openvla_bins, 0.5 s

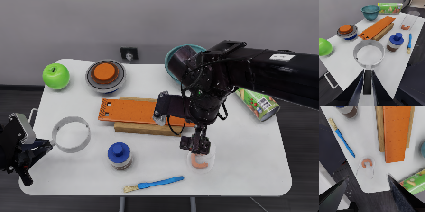R 86 59 639, -5 53 85, 23 -82 52, 87. L -280 98 668, 65 -13 75, 60 69 -40, 16. Camera 708, -1 -53 -85

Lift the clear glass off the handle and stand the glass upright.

141 141 122 123 134 117 255 126 144 138 128 130 130 0
